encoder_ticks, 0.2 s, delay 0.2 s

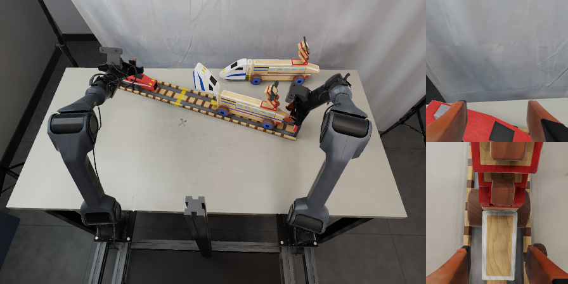R joints -24 118 -82 34 64 -104, 409 -304 95, 16 46 -87, 95 -32 1, 51. L joints 3 115 -77 31 -13 -26, 578 322 193, 94 -3 -35, -5 -100 -4, 53. Camera -192 -49 903, 50 3 -86, 3 -100 -2
1778,3392,1113,2433,2779,866,51,2078,3352,1177,2399,1900,1754,53

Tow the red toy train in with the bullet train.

1774,3396,1112,2436,2782,856,51,2179,3471,1108,2553,1720,1683,55
